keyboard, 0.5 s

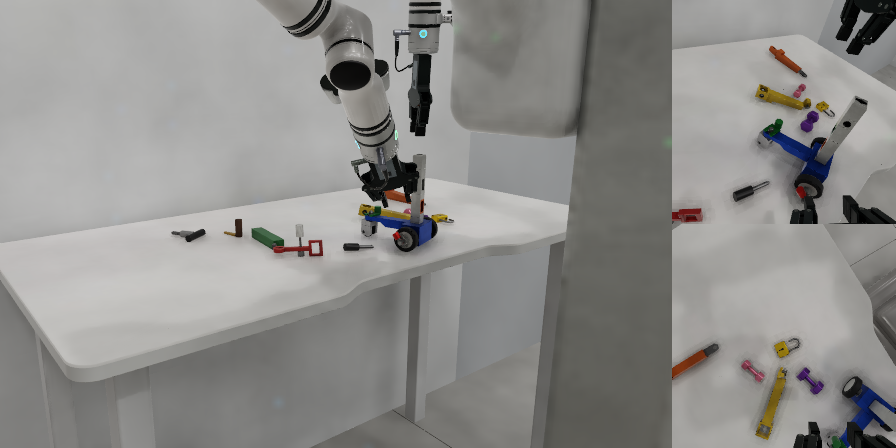R 157 113 1155, -1 100 8, 14 8 -99, 30. L 97 205 953, 26 67 69, 96 -26 -10, 31. Camera 318, 0 26 97, 100 0 0

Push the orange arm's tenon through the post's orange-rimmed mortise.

R> d9 w60 i7 q19 j2 L> d18 r21 w35 k13 e9 j12
